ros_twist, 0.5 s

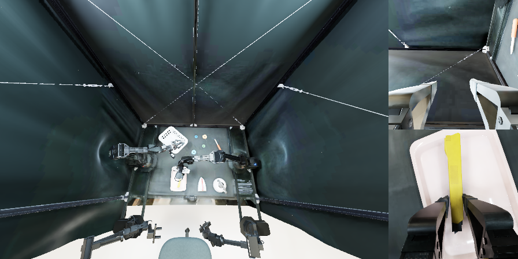R -147 112 44, -58 12 -81, 21 98 -1, 16. L 125 88 275, 31 -95 2, 0 -2 -100, 43. Camera -241 1 1259, 45 -1 -89, 1 -100 2

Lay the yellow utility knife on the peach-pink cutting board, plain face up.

right_twist: {linear: {x: 0.002, y: 0.002, z: -0.036}, angular: {x: 0.00, y: 0.01, z: -0.01}}
right_gripper: {position: 0.000}
left_twist: {linear: {x: -0.001, y: 0.000, z: 0.000}, angular: {x: 0.00, y: 0.00, z: 0.00}}
left_gripper: {position: 0.044}
